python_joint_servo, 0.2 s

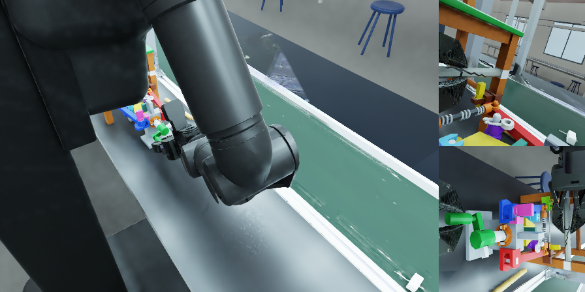R joints -12 -31 81 -92 -5 2 15, 105 136 59, -4 85 -52, 100 5 0, 17. L joints 58 29 -16 -104 -23 19 67, 120 407 145, 83 52 -17, 2 -34 -94, 16. Camera -169 -601 717, 42 62 -66, 83 -56 0
right.servo_j([-0.208, -0.540, 1.416, -1.609, -0.082, 0.036, 0.255])
right.gripper.move(0.017)
left.servo_j([1.007, 0.501, -0.276, -1.821, -0.404, 0.336, 1.170])
left.gripper.move(0.016)

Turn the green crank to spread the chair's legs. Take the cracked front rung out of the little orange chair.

right.servo_j([-0.212, -0.575, 1.411, -1.720, -0.092, 0.098, 0.255])
right.gripper.move(0.000)
left.gripper.move(0.000)
